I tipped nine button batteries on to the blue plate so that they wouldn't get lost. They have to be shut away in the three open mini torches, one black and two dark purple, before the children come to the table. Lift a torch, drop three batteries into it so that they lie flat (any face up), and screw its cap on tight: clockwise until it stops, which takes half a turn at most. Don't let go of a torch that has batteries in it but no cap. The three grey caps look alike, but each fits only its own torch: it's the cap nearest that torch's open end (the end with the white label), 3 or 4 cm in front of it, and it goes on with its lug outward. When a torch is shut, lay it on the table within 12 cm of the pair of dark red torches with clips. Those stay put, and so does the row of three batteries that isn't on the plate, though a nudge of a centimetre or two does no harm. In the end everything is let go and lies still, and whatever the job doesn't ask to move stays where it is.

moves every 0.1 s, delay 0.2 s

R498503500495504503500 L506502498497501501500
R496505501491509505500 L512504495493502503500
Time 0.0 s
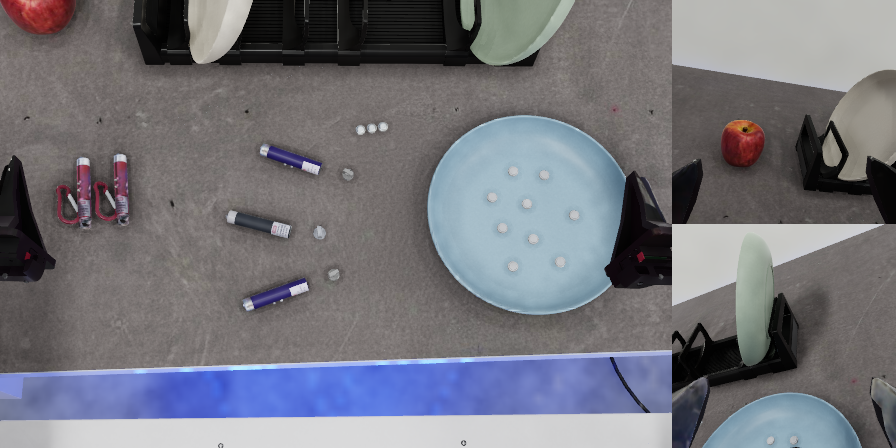C572 R572669317481525595592539508088 L434661315508513599597478495088

R495508502482517510500 L520507491488503506500
R497510502476524513500 L524510489483504508500
R495513502473528515500 L526514488480504509500
R494517501473530515500 L527514487480503509500
R492518500473530516500 L528514486481503509500
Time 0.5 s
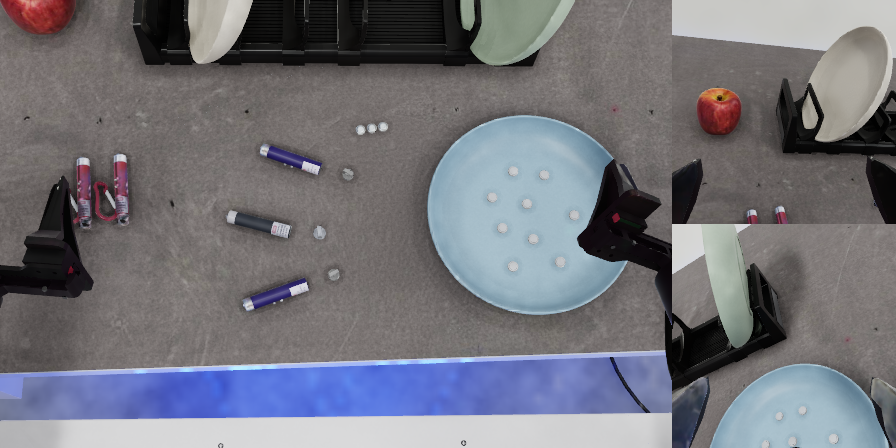C572 R568672318497551586584548475088 L446664311516533593598484489088

R491518499473530516500 L527513486481502509500
R490517498472529515500 L528513487481502509500
R490517496471528515500 L528513487481503509500
R492515495471527515500 L527512487481503508500
R493514494471527515500 L525510487481504508500
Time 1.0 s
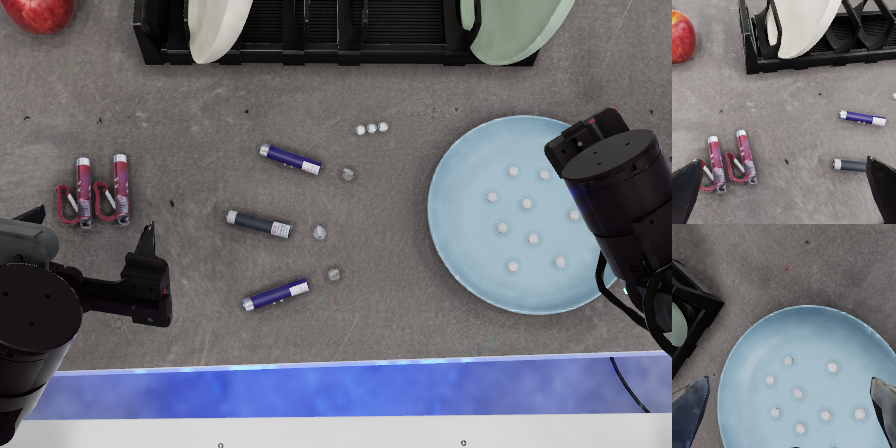C572 R561679319512585552550540423088 L462670305516563576598494484088

R493512493471527515500 L522509488481504508500
R494510492471526514500 L519509488481505508500
R496508492477520510500 L514507491485504506500
R497506493482514507500 L510505492489503505500
R499503493489507503500 L505503495494502503500
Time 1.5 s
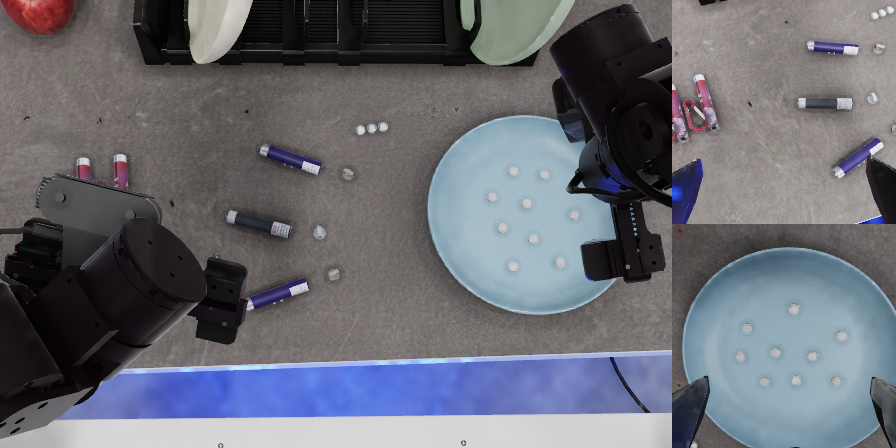C572 R557684319502600509509508401088 L472673301512584553597500478088

R501502495495503500500 L502502498
R502501495497501499500
R502502496498501498500
R502502496497501498500
R503502496497501498500
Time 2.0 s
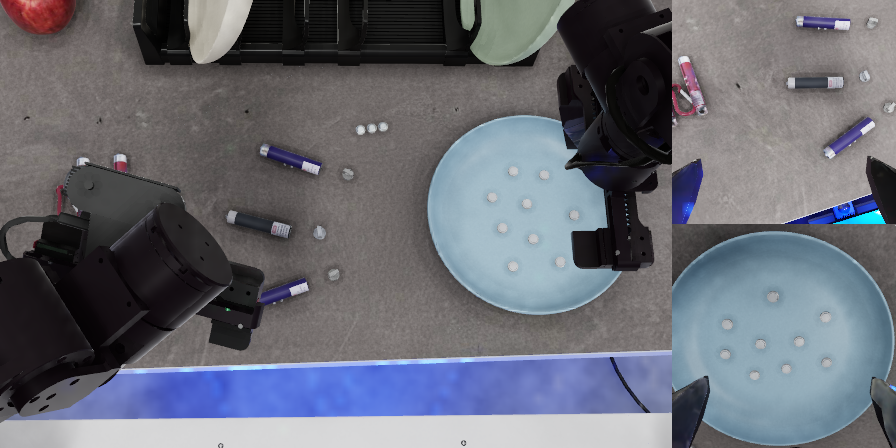C572 R557684318499600501503502400088 L473674299511587549597501476088

R503501497
R502500499
hold
hold
hold
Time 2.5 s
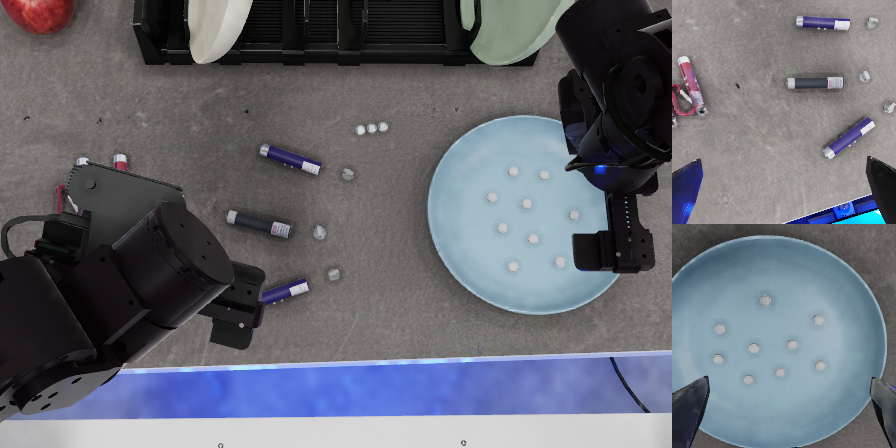C572 R557684317500600499502499400088 L473674300511587548597501476088

hold
R494505503500500500460 L508508500498506502460
R489510507500499500460 L517515501495512505460
R480518513501499501460 L529525502490524509460
R475522518501499501463 L536531503487533511476
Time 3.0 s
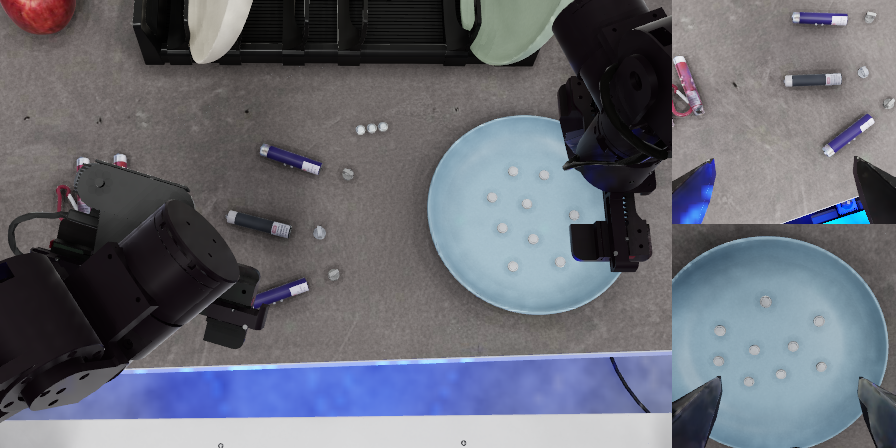C572 R556686318501600498502498400055 L476677300511589544595503470055

R474527518501499501475 L536537502485538512488
R476530517501499501489 L533540501485540513500
R482529513 L524540500485540514500
R486527510502499501500 L516538499485539513500
R492520505 L507528497487531510500
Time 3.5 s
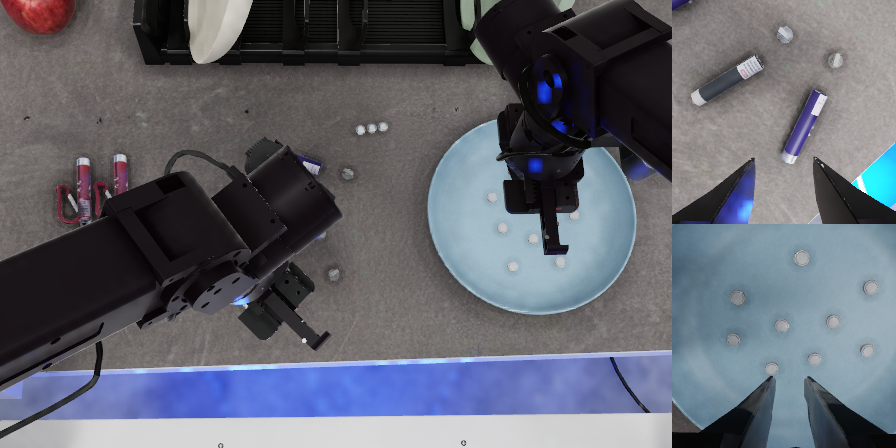C572 R545699325501600498505498400018 L491695302507599515564507423031

R495516503 L503521496490523507500
R498509502 L501510497495512504500
R499504500 L499504497497505502500
L499501497
L499501497
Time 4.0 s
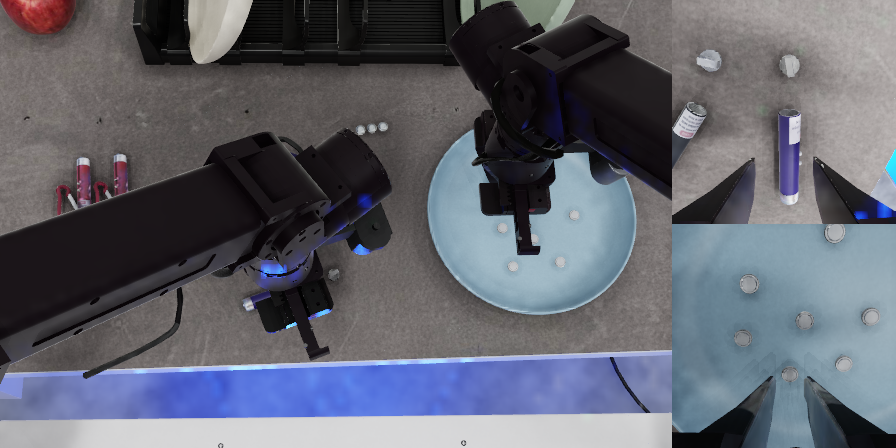C572 R543705326500600500505500400018 L493703302499600501537502407031

L499502497
L500502497
L500501498
hold
hold
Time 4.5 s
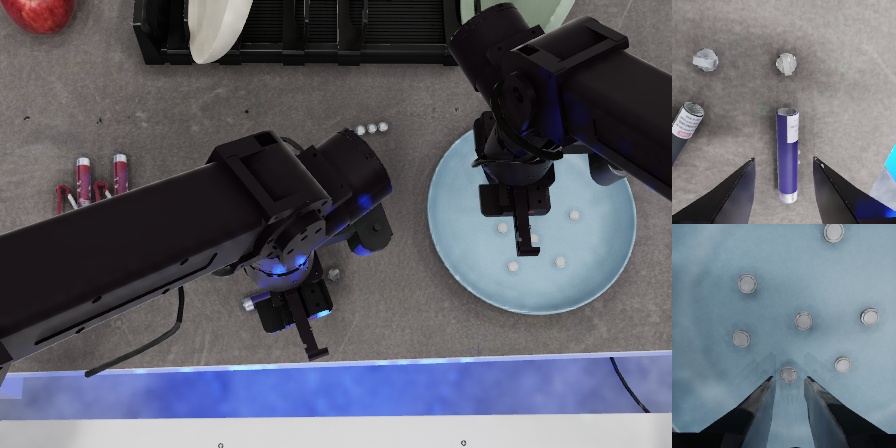C572 R543705326500600500505500400018 L493703302499600500536501407031

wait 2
R499505501 L501510500
R499510501 L502519500500501500500
R499510500 L502519500
R500507500 L503512501
R500504501500500500489 L503506501501500499470
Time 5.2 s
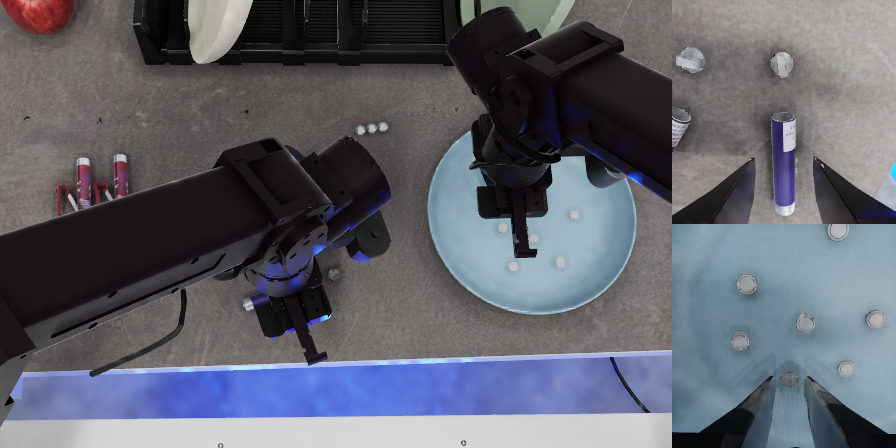C572 R543708326500600500505499400018 L492708301498600499536500407031

R500503500499500500489 L502504500501500499470
R500501500499500500495 L501502500501500499484
L501501500500500499489
L501502500500500500489
L501502500500500500489
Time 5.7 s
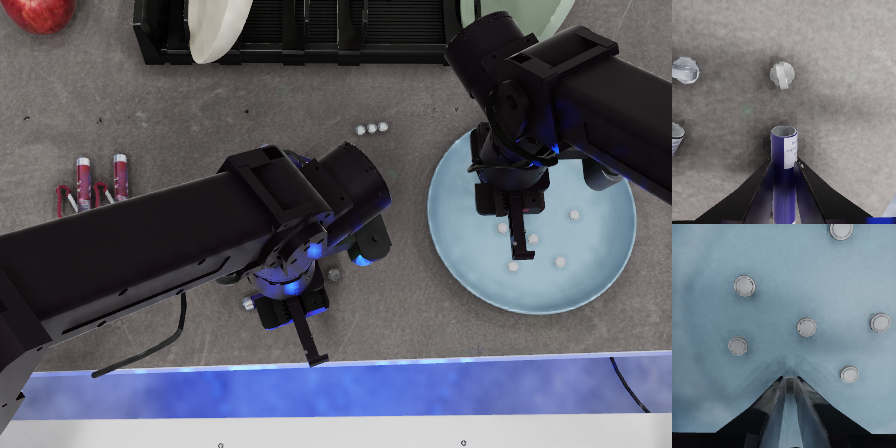C572 R543709326500600499505499400008 L493709301499600500536500407012

R499494500 L502492501
R499488499 L504482502
R498478499 L510468505502502489490
R497471498 L513459506504503479490
R496466497 L524461513506505466490
R497464496 L533467518508507458490
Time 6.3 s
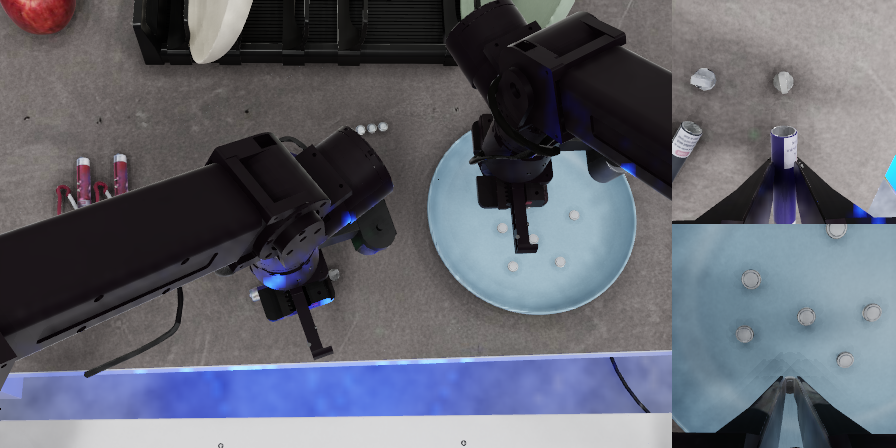C572 R542702327500600500505500400008 L496699303512599503534499406012

R496464496 L543477523509509453490
R494464495 L549482526510509450490
R492465494 L550486527511509450490
R490466493 L550484528512508449490
R485473492 L544482525512508449490
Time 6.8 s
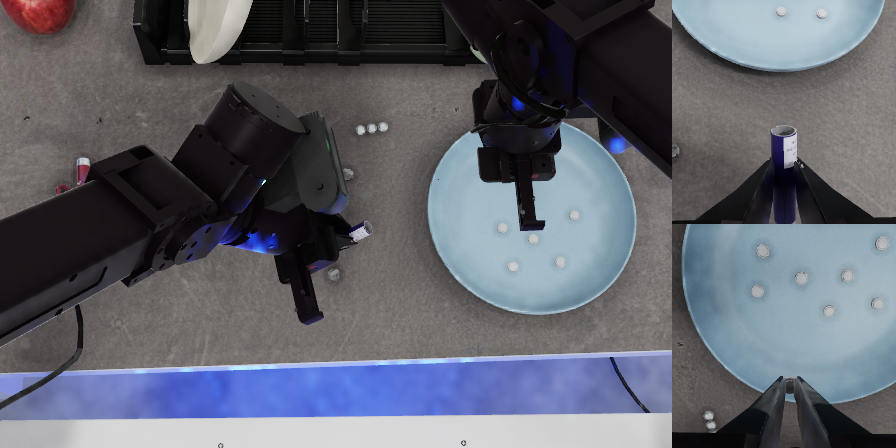C572 R539685326500600500506500400008 L512693313573567509520492402012

R481480490 L537480521512507449490
R480492491 L526478515510505459490
R482498492 L517478510508504470490
R487502495 L508481506505502483490
R490501497 L502490503502500493490
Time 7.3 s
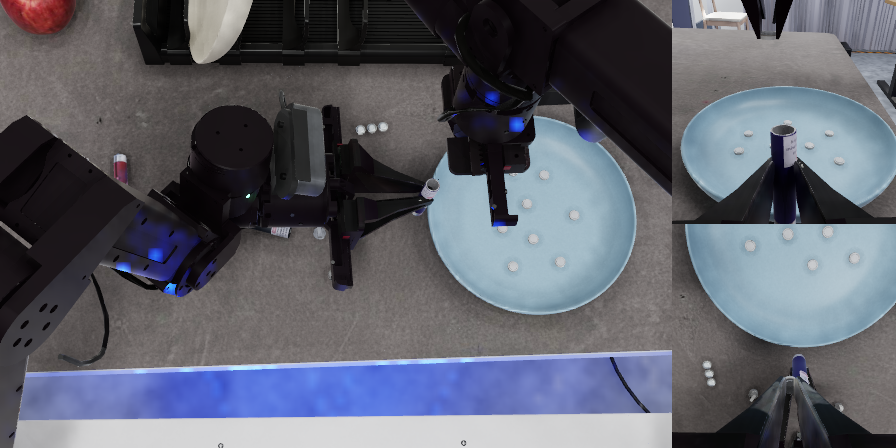C572 R530677323500600499506499400008 L528690322600507507507498400012

R495501499 L500495502
R498500499 L499499502
hold
hold
hold
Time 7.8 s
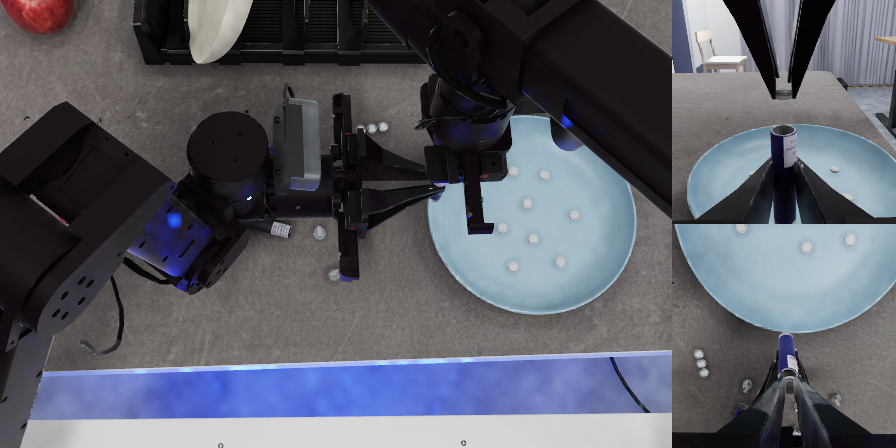C572 R528677322501600499505499400008 L529688322600501506506500400012

hold
R497501500
R495503501
R496506501
R498508502
R499507501
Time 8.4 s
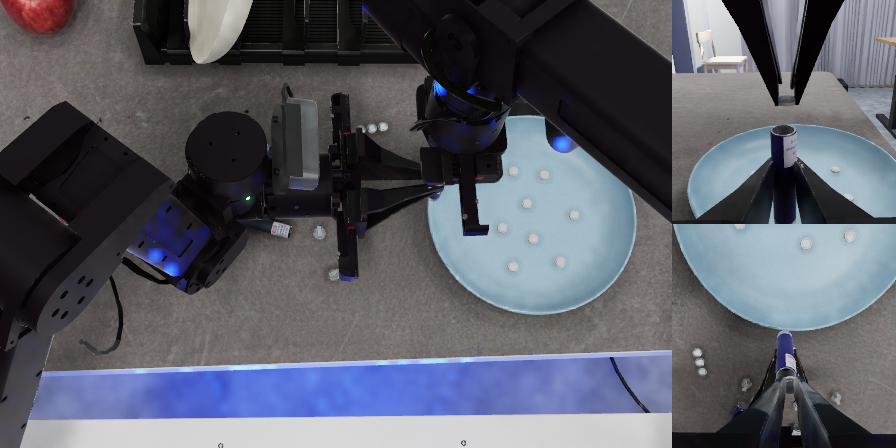C572 R527678322500600499505499400008 L528688323600501506506500400012

R500506501
R500504500
R500502500
R500501500500500500510
R500500500500500500510
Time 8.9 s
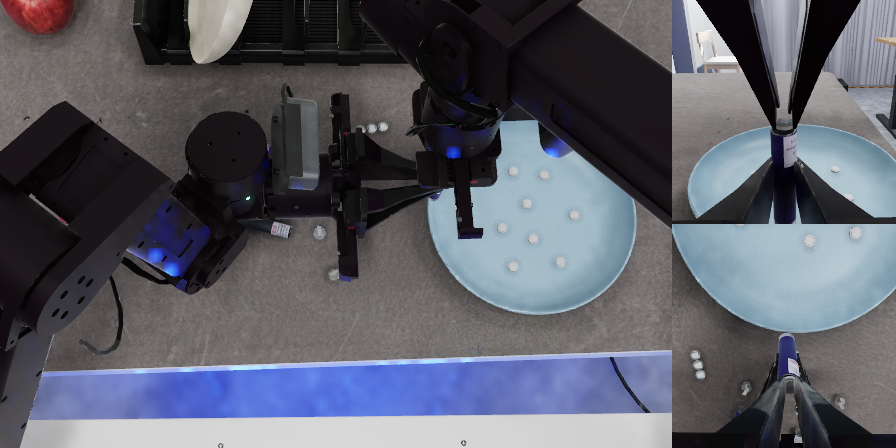C572 R527681322500600499505499400008 L528688323600501506506500400012

R500500500500500500507
hold
hold
hold
R514501497
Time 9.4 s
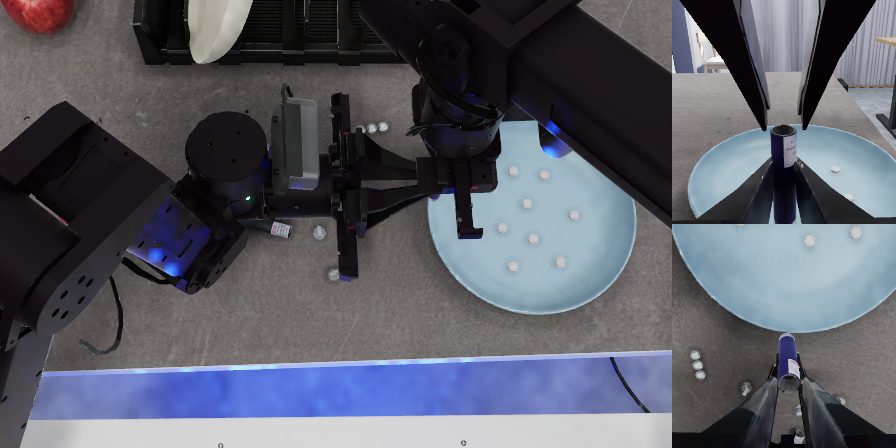C572 R527681322500600499505499400017 L528688323600501506506500400012

R528502494
R535521493
R532541494
R524551496
R518549500502498501500
R510537502503498502500
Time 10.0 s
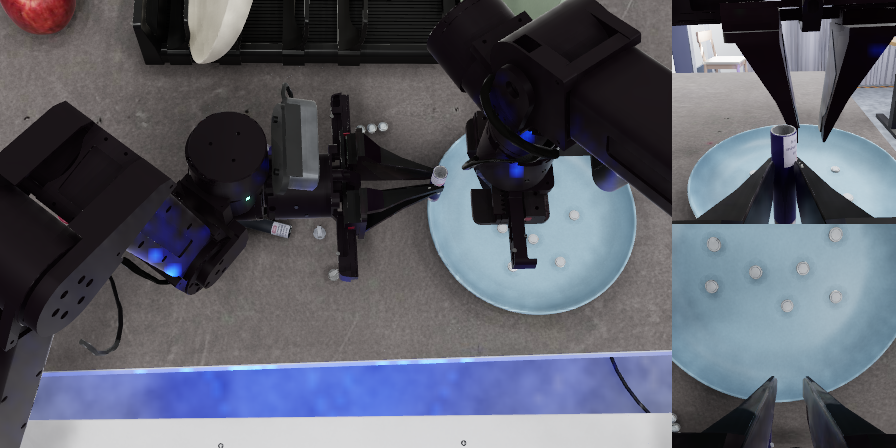C572 R541694318502600497504497400017 L528688323600501506506500400012

R506527503502499501500
R502513504
R501504503
R500500502
hold
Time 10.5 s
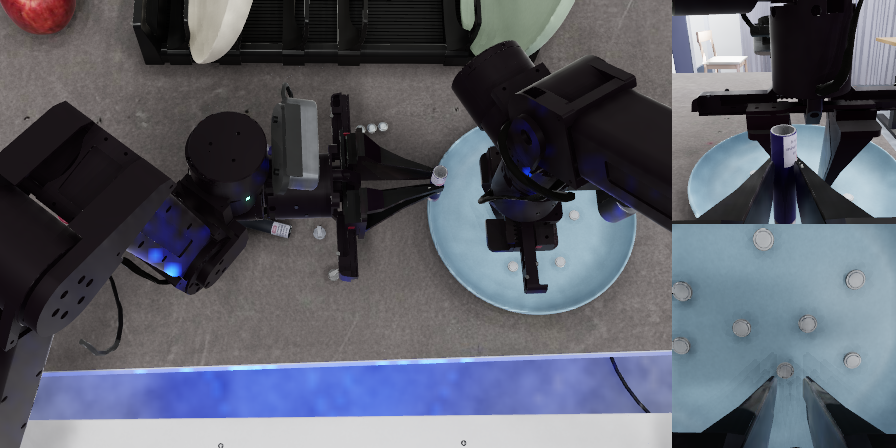C572 R544706318501600499505498400017 L528688323600501507507500400012

hold
R501505501
R502510502
R503510501
R501506501
R500503500501499500490
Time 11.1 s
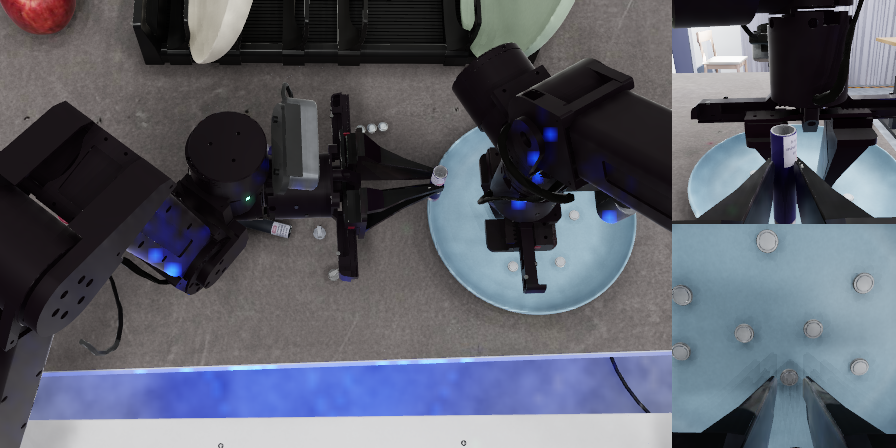C572 R545708319501600499505499400017 L528688323600501507507500400012

R501502500500499500490
R501501500500500500495
hold
hold
hold
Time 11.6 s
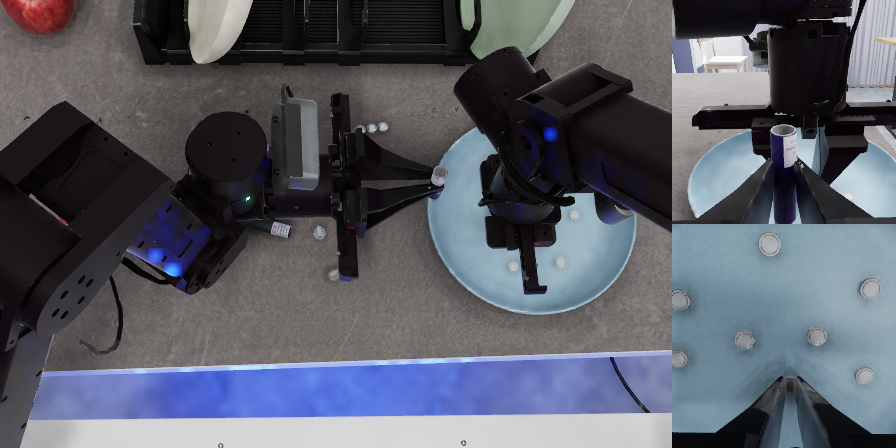C572 R545709319500600499506499400008 L528688323600501507507500400012

R498482500
R496463500
R491442501
R488434499
R475442500
R465455501498501498500
R465480501497501498500
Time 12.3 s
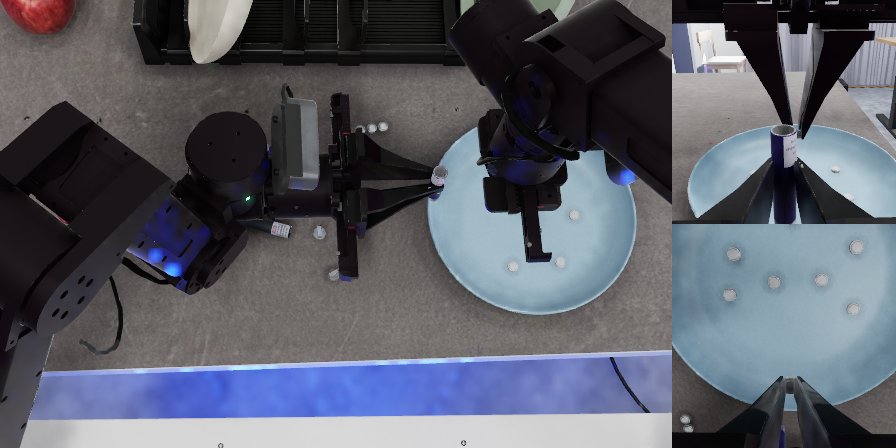C572 R538684322499600502506502400008 L528688323600501507507500400012

R472497502498501498500
R486503501
R496501500
hold
hold
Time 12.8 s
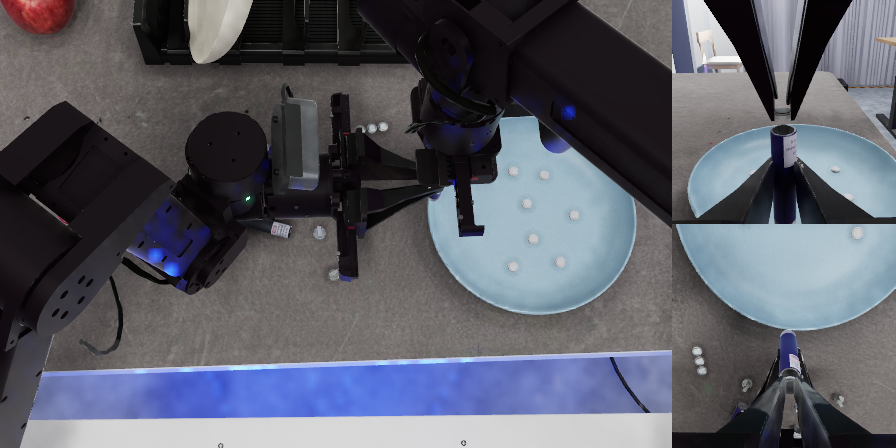C572 R527679322501600499507499400008 L528688323600501507507500400012

hold
R501501500
R500504500
R500505500
R499504500
R499502500
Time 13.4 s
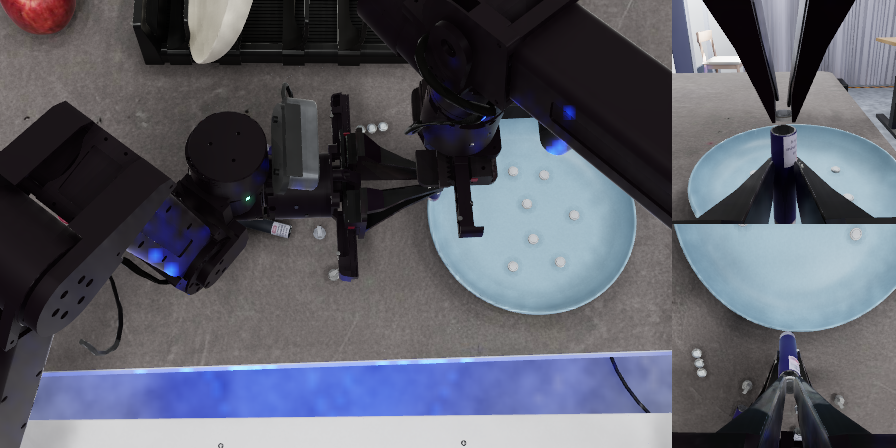C572 R527680322501600499506499400008 L528688323600501507507500400012

hold
R500501500500500500510
R500501500500500500510
R500501500500500500507
hold
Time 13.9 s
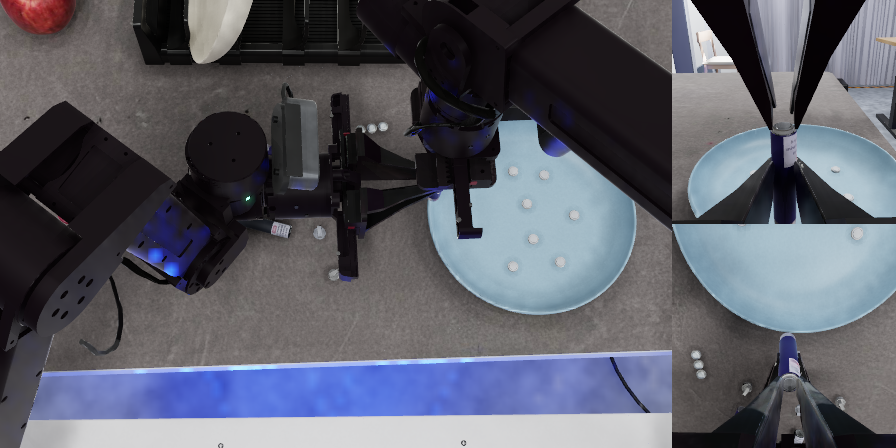C572 R527681322501600499506499400016 L528688323600501507507500400012

hold
hold
R513501491
R527502482
R535520476
R536539476
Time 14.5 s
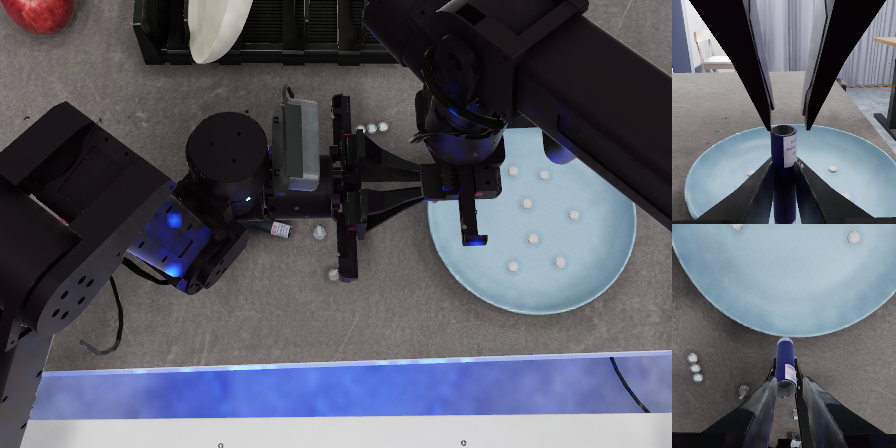C572 R531681319501600500506500400017 L528688322600501506506500400012

R530549481
R524548486
R514538493502499502500
R507528498502499502500
R501513502502499502500
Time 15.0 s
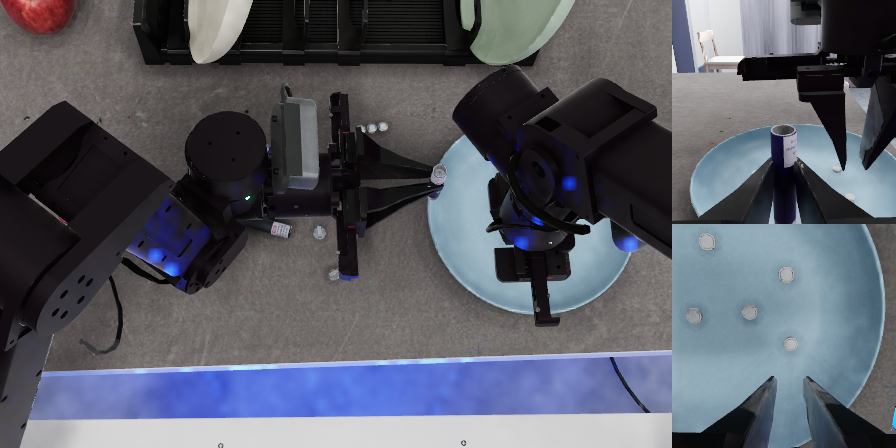C572 R547702308503600498505497400017 L528688323600501507507500400012

R500504502
R499500502
hold
hold
hold
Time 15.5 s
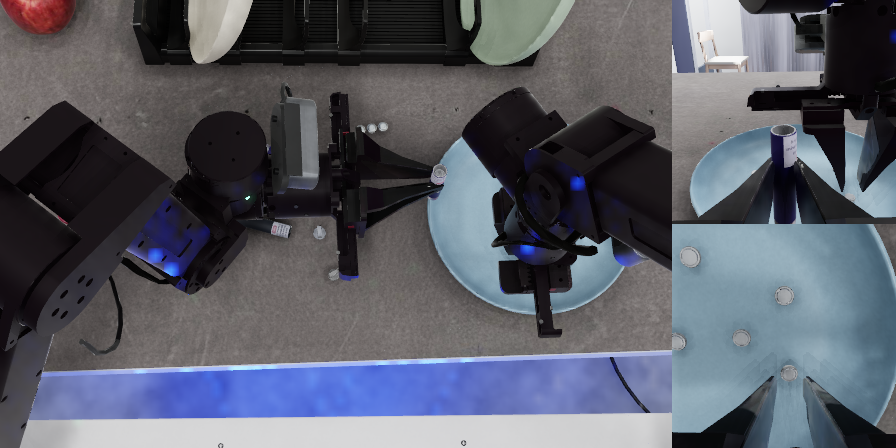C572 R547706309501600499505499400017 L528688323600501507507500400012

R500505500
R500510500
R500509500
R499506501
R499503501500500501490
R500502500500500501490
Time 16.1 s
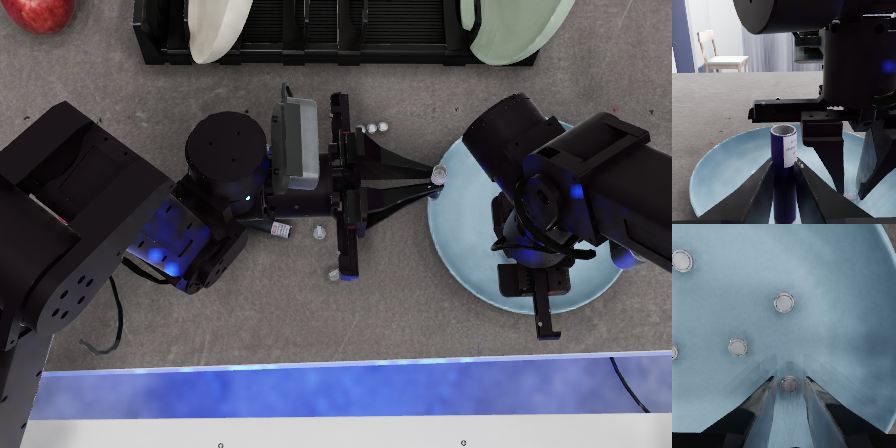C572 R547709309501600499506499400017 L528688323600501507507500400012

R500501499500500500495
hold
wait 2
R498480501
R495460502
R487439508
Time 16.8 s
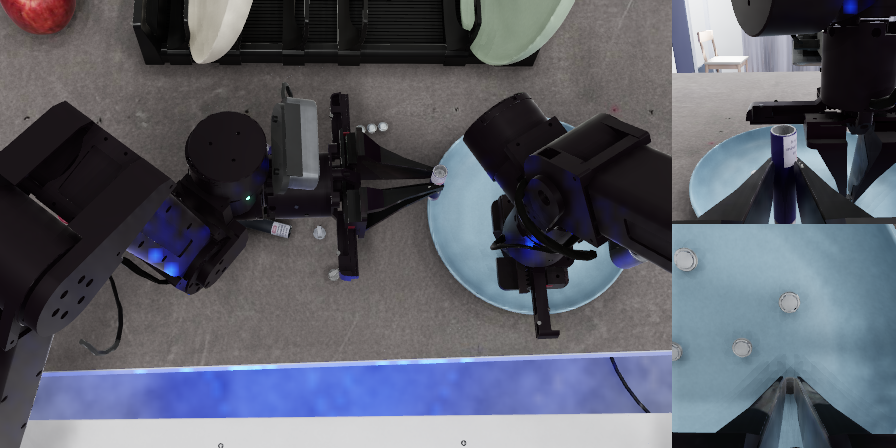C572 R547705310500600500506500400008 L528688323600501507507500400012

R482432510
R470443518
R461458523498501499500
R464482521498501499500
R473497516
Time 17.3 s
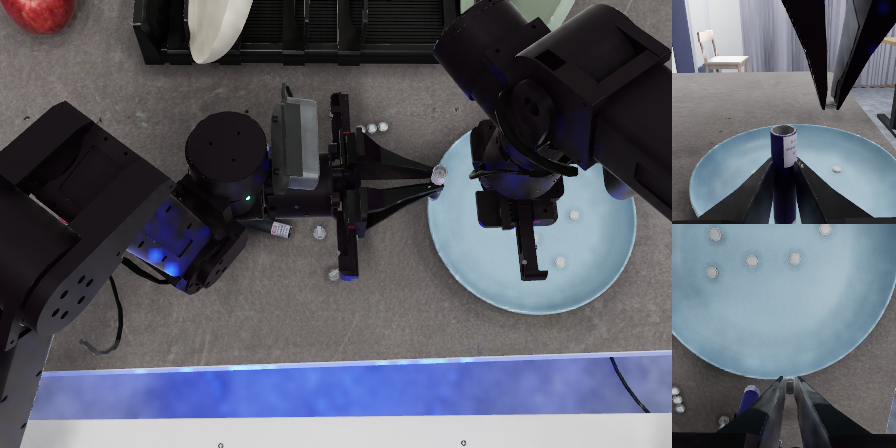C572 R534680319499600501507501400008 L528688323600501507507500400012

R486502507
R494500502
R499498500
hold
hold
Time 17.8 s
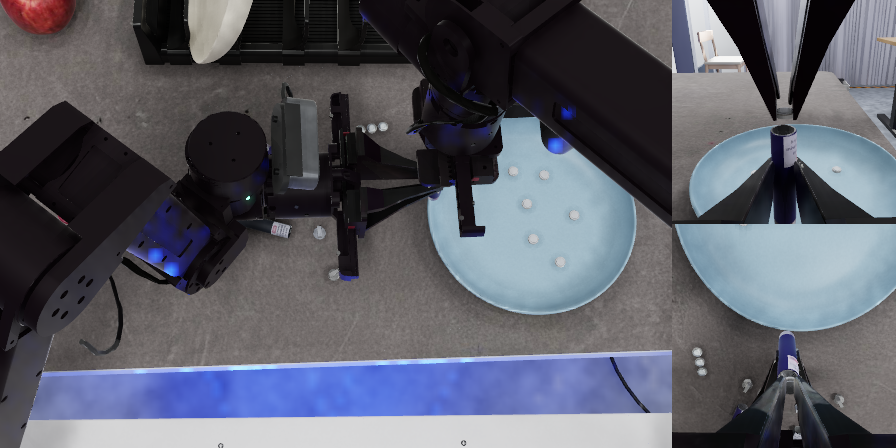C572 R527680322501600499506499400008 L528688323600501507507500400012

hold
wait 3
R500502500
R500504500
R500505501
R499504501
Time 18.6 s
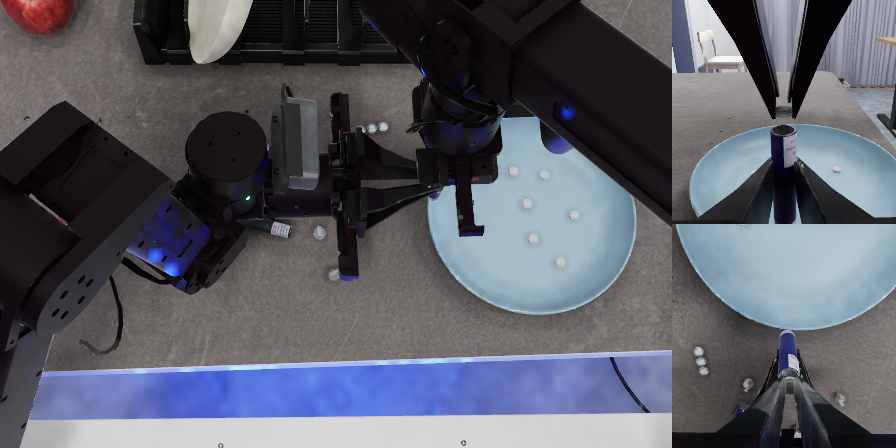C572 R527680322500600499506499400008 L528688323600501507507500400012

R499503501
R500502500
R500502500500500500510
R500502500500500500510
R500501500500500500507
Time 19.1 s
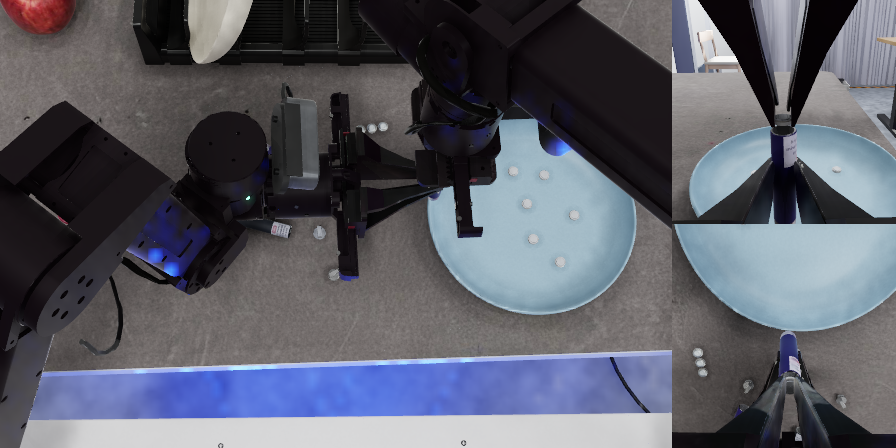C572 R527681323500600499506499400010 L528688323600501507507500400012

hold
hold
hold
R500494500
R500488500
R491490493500498500500 L483500501
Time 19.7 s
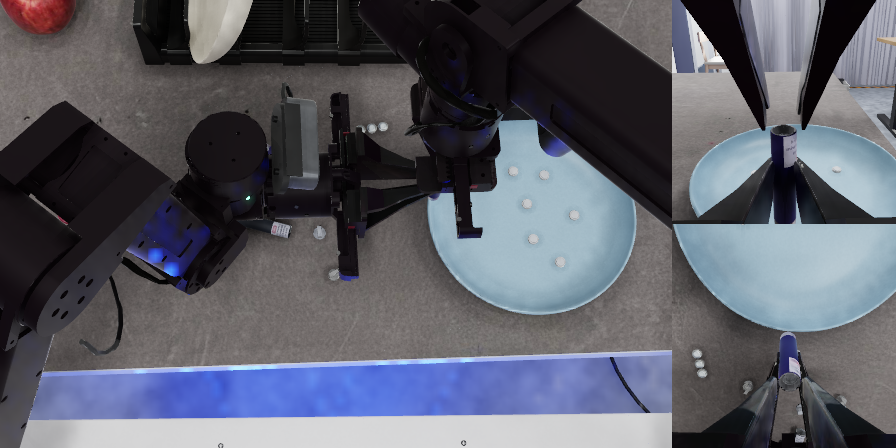C572 R526680323500600500506500400017 L528688323600501507507500400012

R483496485499495499500 L465500502
R471500476500490499500 L448499503
R464501472500487500500 L441498503
R464512473501486500500 L439498500
R468524477501486500500 L439498500
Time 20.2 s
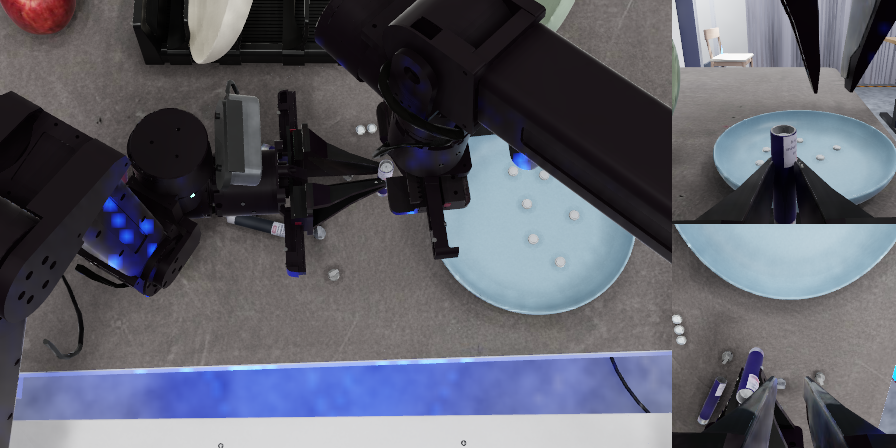C572 R516678314500600499518499402017 L511688324600501509509499400012

R478538485501486500500 L440499500
R485546492502485501500 L441499499
R490544498502485501500 L454499498
R491538500502484502500 L467500497
R492527500502487501500 L484501496
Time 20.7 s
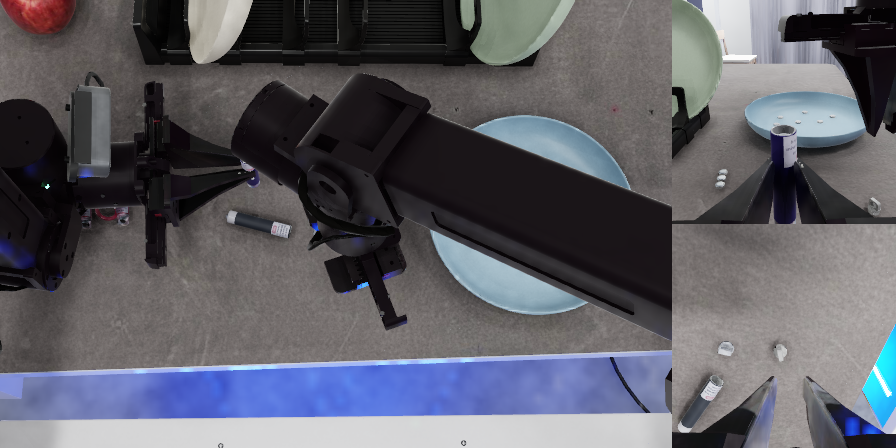C572 R507696306501600499539499408017 L483687325600500509509500400012

R494519500502490501500 L494501497
R496509501502495501500 L499501498
R499504502
L499501498
L499501498
